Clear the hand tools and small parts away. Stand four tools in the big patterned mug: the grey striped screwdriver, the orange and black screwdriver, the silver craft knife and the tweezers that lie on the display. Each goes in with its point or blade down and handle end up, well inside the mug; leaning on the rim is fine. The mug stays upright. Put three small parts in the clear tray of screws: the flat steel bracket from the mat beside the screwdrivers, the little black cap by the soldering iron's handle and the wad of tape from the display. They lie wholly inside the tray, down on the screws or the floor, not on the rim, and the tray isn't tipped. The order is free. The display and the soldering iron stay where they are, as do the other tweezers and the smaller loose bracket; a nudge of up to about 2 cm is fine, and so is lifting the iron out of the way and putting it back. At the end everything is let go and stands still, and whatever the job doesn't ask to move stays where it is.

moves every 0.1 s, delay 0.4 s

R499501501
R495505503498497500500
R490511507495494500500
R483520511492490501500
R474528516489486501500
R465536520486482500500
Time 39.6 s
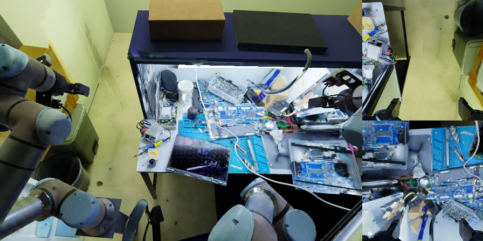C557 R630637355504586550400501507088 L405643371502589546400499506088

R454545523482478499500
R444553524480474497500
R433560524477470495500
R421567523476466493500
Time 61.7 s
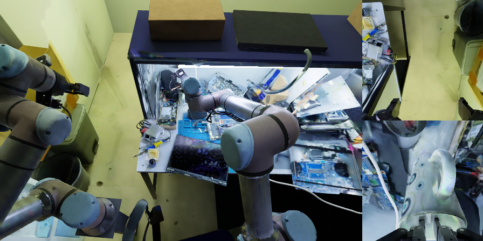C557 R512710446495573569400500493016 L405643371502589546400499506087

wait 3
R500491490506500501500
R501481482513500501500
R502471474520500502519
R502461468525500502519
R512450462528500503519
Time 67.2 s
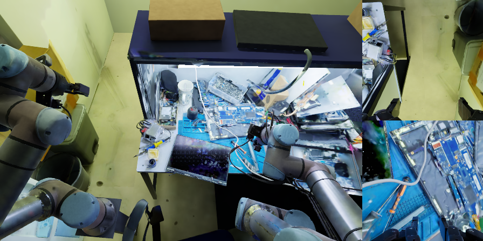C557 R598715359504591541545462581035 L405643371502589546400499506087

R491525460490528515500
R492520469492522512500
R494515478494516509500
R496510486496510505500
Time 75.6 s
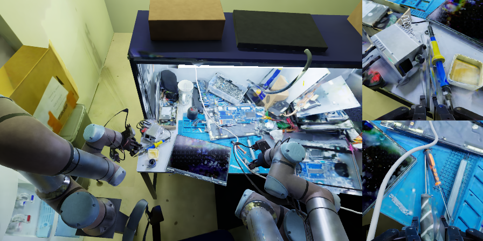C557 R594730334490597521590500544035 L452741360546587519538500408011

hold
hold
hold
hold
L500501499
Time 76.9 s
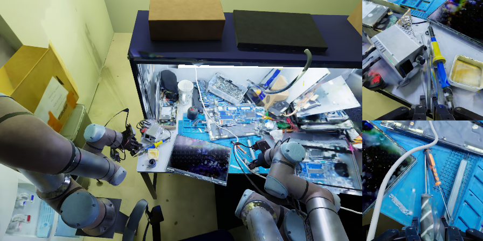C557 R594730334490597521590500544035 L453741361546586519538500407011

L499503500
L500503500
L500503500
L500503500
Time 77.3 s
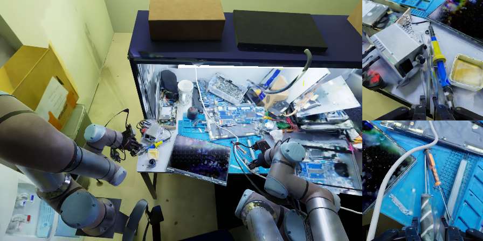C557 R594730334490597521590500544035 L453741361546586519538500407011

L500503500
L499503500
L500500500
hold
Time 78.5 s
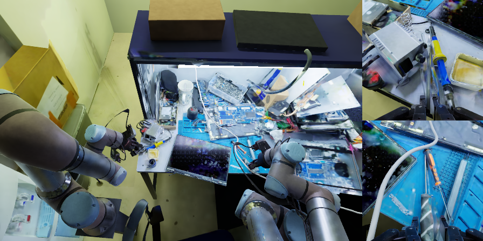C557 R594730334490597521590500544035 L453742361546587519538500407011

hold
hold
hold
hold
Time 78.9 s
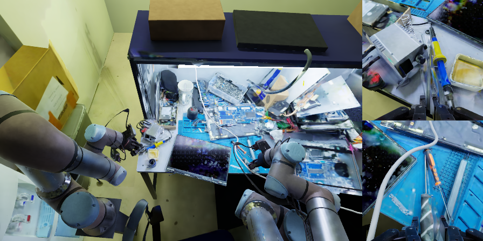C557 R594730334490597521590500544035 L453742361546587519538500407011

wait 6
L500502498
L499503497
L499503497500500500488
L499503497500500500488
L500502498500500500488
hold
L500501499500500500494
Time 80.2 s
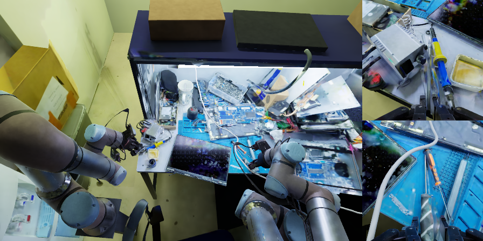C557 R594730334490597521590500544035 L453742361546586519538500408011

L499501499500500500494
L499501499500500500494
hold
hold
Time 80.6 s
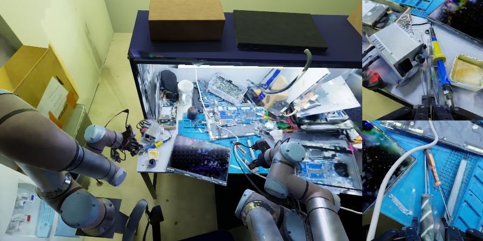C557 R594730334490597521590500544035 L453742361547586520538500408006

hold
hold
L491491495
L483481492
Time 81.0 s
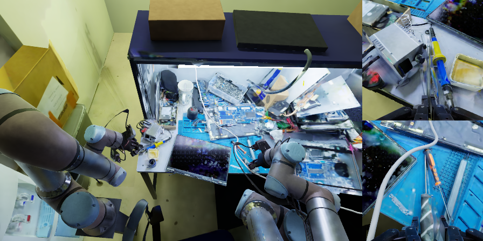C557 R594730334490597521590500544035 L453742361547586520538501408006

L478464490
L476449489
L497439492506505502494
L519431495511510504494
L539428497517514507494
L553426498520517508494
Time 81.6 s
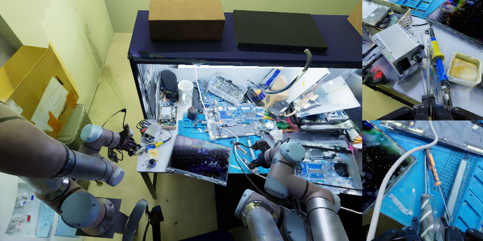C557 R594730334490597521590500544035 L450739359547586520538500408006

L544442499516513506494
L532459499511509504494
L519476499507505502494
L510487499503503501494
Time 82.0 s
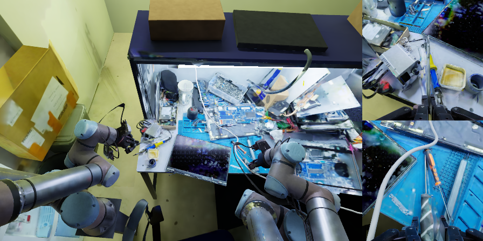C557 R594730334490597521590500544035 L452723358545586523532508406006

L505494500
L502496500
L501498500
hold
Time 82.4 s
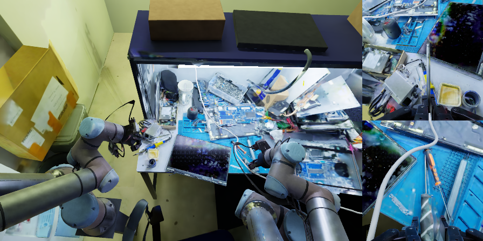C557 R594730334490597521590500544035 L461712357544585528522520405006

hold
hold
hold
L500501501
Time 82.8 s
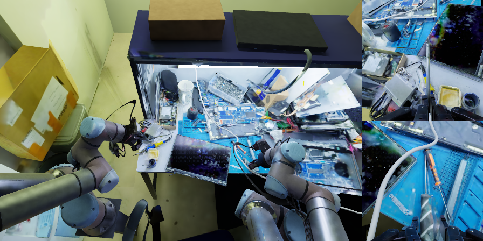C557 R594730334490597521590500544035 L462711357544585528521521405006

L501499504502501500494
L503497508505503501494
L506494513508505502494
L509490518511508503494
L513487523515511504494
L517483528518513505494
L520480533521515507494
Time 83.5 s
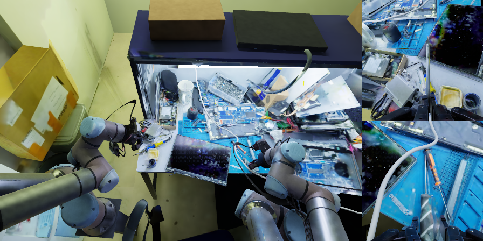C557 R594730334490597521590500544035 L462710358545585529520522405006

L523477537524517508494
L525474540526519510494
L528472543529520511494
L530469545531521513494
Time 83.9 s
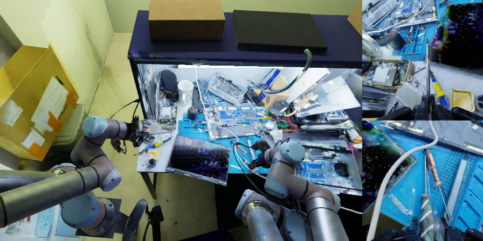C557 R594730334490597521590500544035 L465707363545582535512534407006

L532467547533521514494
L534465548534521516494
L535464548536520517494
L536462548537520519494
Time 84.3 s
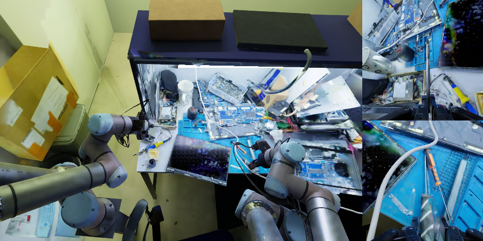C557 R594730334490597521590500544035 L470702371545578544498550414006

L537462547538519520494
L537461546538518522494
L537461543538516523494
L537462541538514524494
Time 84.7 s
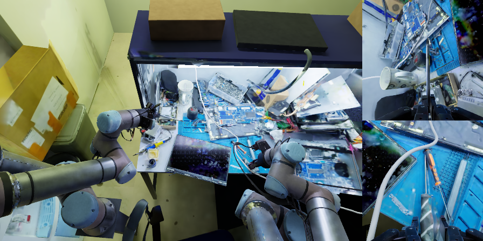C557 R594730334490597521590500544035 L479693384546567558474573436006

L536463538538513525494
L534465535538511526494
L532467531537509526494
L530470528536507527494
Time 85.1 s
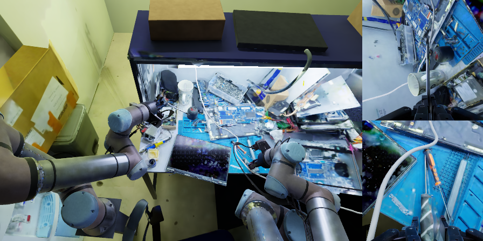C557 R594730334490597521590500544035 L488684395546554571453582467006

L528473524534504527494
L526476521533502527494
L523480518531500527494
L521483514529499527494
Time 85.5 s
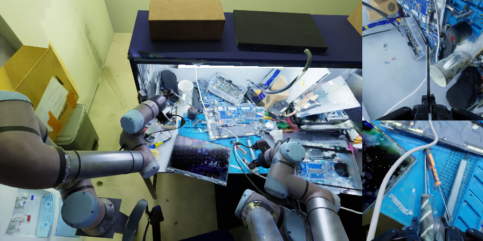C557 R594730334490597521590500544035 L496676403544539581435576499006

L518487511527497526494
L515491508525496525494
L513495506522495524494
L511498504520494523494
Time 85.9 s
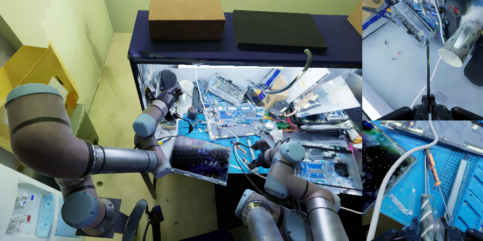C557 R594730334490597521590500544035 L502669409539523589421557520006

L509501502518493522494
L507503500516493521494
L505505498514493520494
L504507497512493518494
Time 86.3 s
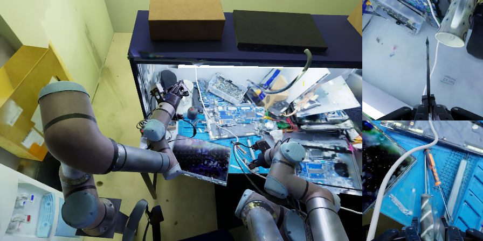C557 R594730334490597521590500544035 L506667411533510594410534528006

L503508497510493516494
L502509497509494514494
L502509497507494512494
L501508497506495510494
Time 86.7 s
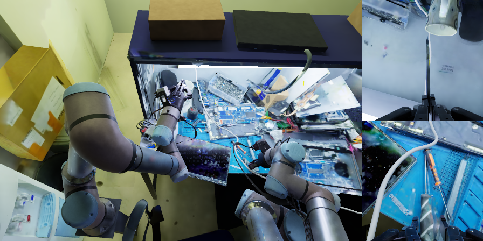C557 R594730334490597521590500544035 L508667412527502596405514526006

L501507497504496508494
L501505498503497506494
L501503498502498504494
L501502499
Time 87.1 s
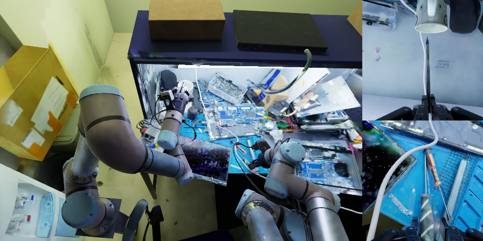C557 R594730334490597521590500544035 L508669411522497598402500522006

hold
hold
hold
hold
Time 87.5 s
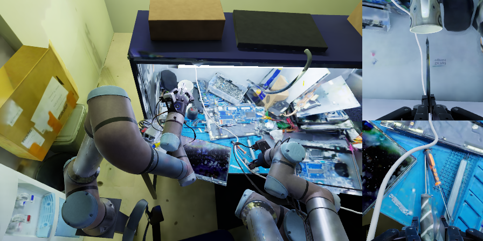C557 R594730334490597521590500544035 L508670411519495598402494519006

hold
hold
hold
L501501506
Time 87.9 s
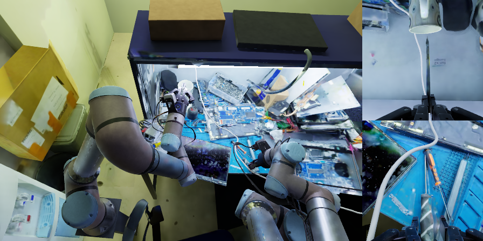C557 R594730334490597521590500544035 L509670411519495598402493518006

L502501512499500500494
L503502517
L503502518498500500494
L503504519
L504505520497500500494
L504506522497500500494
L503505520497500500494
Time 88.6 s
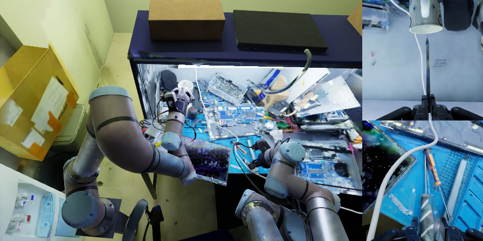C557 R594730334490597521590500544035 L509671413519495598402493518006

L503507520496500501494
L504509520496500501494
L504511521495500501494
L503510518495500501494
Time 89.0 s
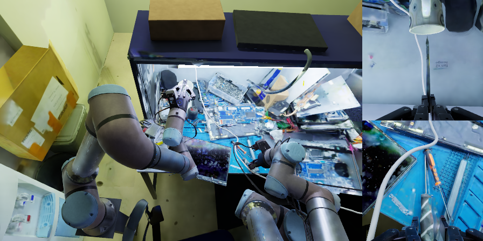C557 R594730334490597521590500544035 L510672417519497598402494519006

L503512517494499501494
L503514517493499501494
L503516517493499501494
L503515515493499501494
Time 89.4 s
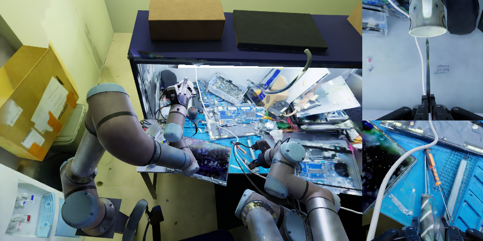C557 R594730334490597521590500544035 L511674422519500598402494519006

L503516514493500501494
L503518513492500501494
L503519513491500502494
L503517511492499502494
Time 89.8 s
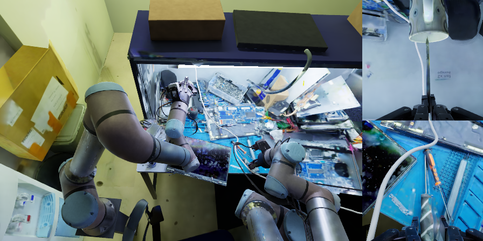C557 R594730334490597521590500544035 L512677426518506598402494519006

L503517511492499502494
L502517512492499501494
L502518512492499501494
L502516511493499501494
